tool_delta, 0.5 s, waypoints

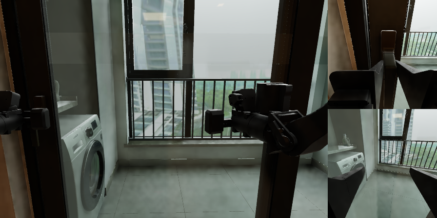R 180 134 565, -28 3 96, 96 0 28, 86. L -438 146 612, -2 5 100, 100 -1 2, 17. Camera 365, 0 20 98, 100 0 0

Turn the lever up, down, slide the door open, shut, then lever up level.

R500500500 L501490500500500498485
